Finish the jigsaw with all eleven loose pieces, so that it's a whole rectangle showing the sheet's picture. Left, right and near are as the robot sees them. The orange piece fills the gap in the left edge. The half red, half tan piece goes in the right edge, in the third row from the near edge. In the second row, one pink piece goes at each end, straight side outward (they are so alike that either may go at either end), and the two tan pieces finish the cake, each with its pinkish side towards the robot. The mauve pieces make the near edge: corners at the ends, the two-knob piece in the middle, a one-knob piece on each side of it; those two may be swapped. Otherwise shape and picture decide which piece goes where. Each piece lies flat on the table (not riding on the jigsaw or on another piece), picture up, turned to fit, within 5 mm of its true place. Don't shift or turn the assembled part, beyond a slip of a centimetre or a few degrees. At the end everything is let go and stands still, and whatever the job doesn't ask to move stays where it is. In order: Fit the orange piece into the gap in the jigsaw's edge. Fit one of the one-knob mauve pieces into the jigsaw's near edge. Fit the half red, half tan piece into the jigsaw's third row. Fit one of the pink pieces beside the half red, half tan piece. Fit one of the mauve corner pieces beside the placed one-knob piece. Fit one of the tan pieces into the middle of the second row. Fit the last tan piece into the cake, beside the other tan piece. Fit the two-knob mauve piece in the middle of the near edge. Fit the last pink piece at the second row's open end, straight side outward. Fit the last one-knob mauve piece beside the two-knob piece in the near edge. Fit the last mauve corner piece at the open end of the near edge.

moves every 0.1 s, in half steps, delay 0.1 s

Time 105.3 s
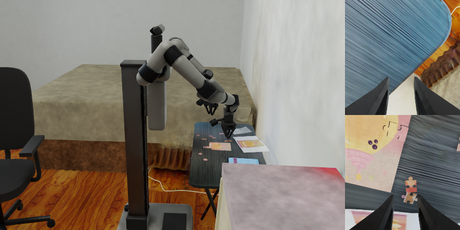C521 R581711695501600499484501599028e541618631 L564700764501600499447501585030e505590787

R497512508502482502500
R496516506502488502500
R493516510
R493516510
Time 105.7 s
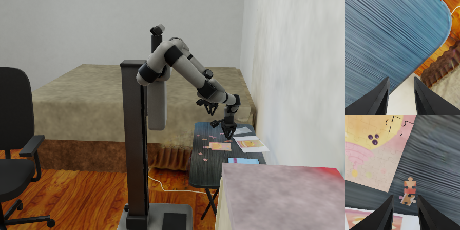C521 R582713695501600499476501597028e541619634 L564700764501600499447501585030e505590787

R495516508
R494510506
R494506506
R495502508
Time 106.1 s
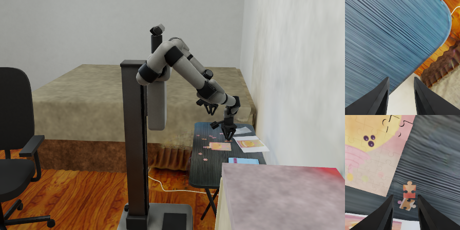C521 R582715695501600499476501597028e541620636 L564700764501600499447501585030e505590787

R495502508
R494502506
R494504506
R496502504
R496500502
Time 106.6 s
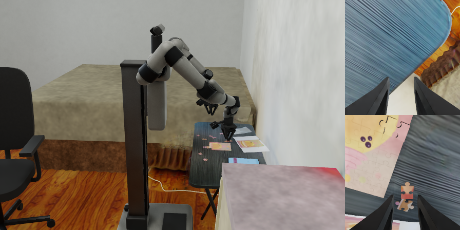C521 R581715696500600500476501597028e541620636 L564700764501600499447501585030e505590787

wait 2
R500504500
R498510500
R498512500
R498510502
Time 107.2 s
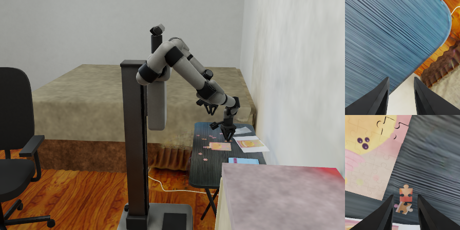C521 R581717696500600500476500597028e541621636 L564700764501600499447501585030e505590787

R500506502
hold
R502500502
R502502500
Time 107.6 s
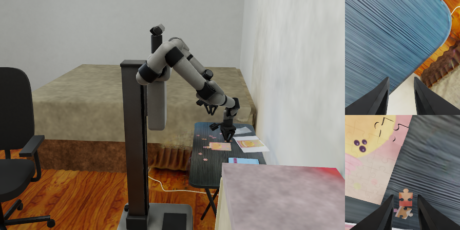C521 R581718696500600500476500597028e541621637 L564700764501600499447501585030e505590787

R502502502
R500504500
R500504500500502500495
R500504500500502500495
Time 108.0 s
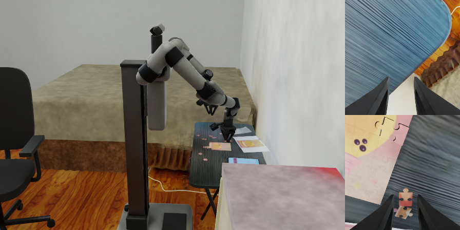C521 R581718696500600500475500597027e541621637 L564700764501600499447501585030e505590787

R500504498500502500483
R500504496500502498485
R500502496498502500494
hold
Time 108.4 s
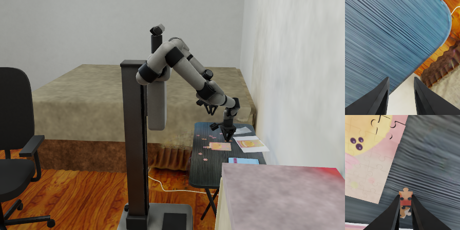C521 R581718697500600501476499597013e541622638 L564700764501600499447501585030e505590787

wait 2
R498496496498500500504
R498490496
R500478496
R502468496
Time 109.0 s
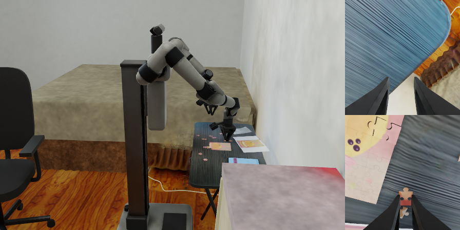C521 R580717698499600501476499597013e541622637 L564700764501600499447501585030e504590787

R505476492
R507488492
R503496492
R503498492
